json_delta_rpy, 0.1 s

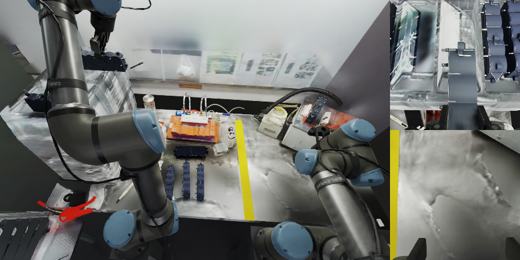R 311 -440 234, 21 0 -98, 0 -100 0, 88. L 547 461 570, 0 44 -90, 100 -1 0, 34. Camera -125 52 947, 63 1 -77, 6 -100 3

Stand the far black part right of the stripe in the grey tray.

{"left": {"position": {"x": 3.0, "y": 27.4, "z": -3.5}, "grip": 0.00}}
